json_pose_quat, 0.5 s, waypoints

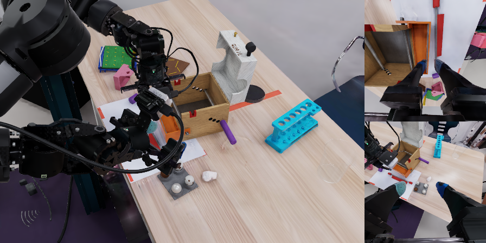R 162 -199 218, 74 34 -58, 41 -91 -1, 69. L 217 19 81, 1 -6 -100, -99 12 -2, 19. Camera -18 -644 771, 29 62 -73, 91 -43 0
{"right": {"position": [0.162, -0.199, 0.218], "rotation": [0.100, -0.868, -0.185, -0.450], "gripper": 0.069}, "left": {"position": [0.217, 0.019, 0.081], "rotation": [0.016, 0.664, -0.747, 0.027], "gripper": 0.019}}

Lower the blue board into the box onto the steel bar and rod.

{"right": {"rotation": [0.100, -0.868, -0.186, -0.449], "gripper": 0.070}, "left": {"position": [0.231, 0.160, 0.103], "rotation": [0.039, 0.814, -0.544, 0.198], "gripper": 0.024}}
